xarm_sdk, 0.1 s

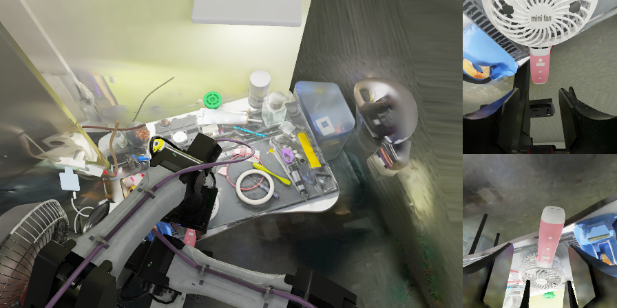R 162 136 54, 4 -1 -100, 12 99 0, 65. L 222 140 82, -3 1 -100, -20 -98 0, 47. Camera 51 29 846, 43 3 -90, 5 -100 -1
right.set_servo_cartesian([162.2, 136.3, 53.6, -179.7, 2.5, 172.8])
right.set_gripper_position(640)
left.set_servo_cartesian([222.0, 140.0, 81.5, -179.9, 1.9, -11.8])
left.set_gripper_position(461)

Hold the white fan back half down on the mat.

right.set_servo_cartesian([159.5, 144.6, 41.1, -179.9, 2.6, 173.4])
right.set_gripper_position(530)
left.set_servo_cartesian([210.0, 143.0, 73.1, -179.6, 3.3, -11.7])
left.set_gripper_position(456)
